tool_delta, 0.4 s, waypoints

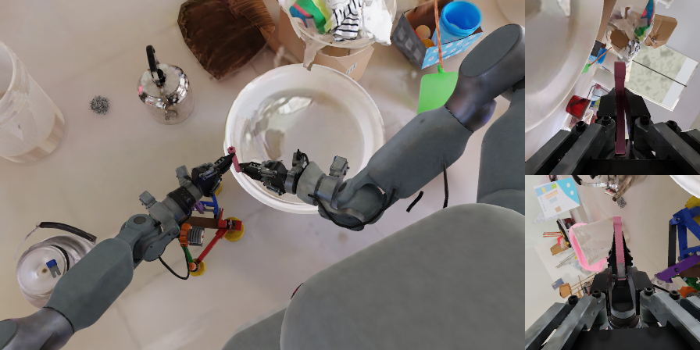R -46 867 303, -86 35 37, 20 90 -39, 18. L -77 893 342, 68 14 72, -21 -90 38, 9. Camera 1198, 0 95 31, 100 0 0

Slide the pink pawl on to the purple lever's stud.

R501501463500500499521 L500500500500500500491
